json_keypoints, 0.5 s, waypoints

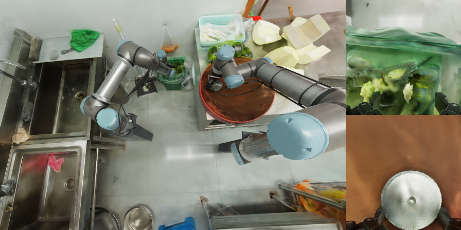R 360 -131 88, 0 0 -100, -84 54 0, 85. L 710 293 -380, 12 -4 -99, -21 98 -6, 87. Camera -118 3 980, 24 11 -96, 16 -99 -7
{"right": {"points": [359.9, -130.9, 208.4, 404.4, -159.0, 88.5, 316.4, -102.1, 88.4]}, "left": {"points": [696.4, 297.5, -260.5, 699.3, 344.8, -383.0, 721.5, 240.5, -376.1]}}

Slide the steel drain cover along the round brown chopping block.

{"right": {"points": [361.3, -131.0, 202.3, 406.1, -160.0, 82.1, 315.7, -101.6, 82.5]}, "left": {"points": [696.0, 297.2, -260.4, 699.1, 344.9, -382.9, 721.2, 239.8, -376.0]}}
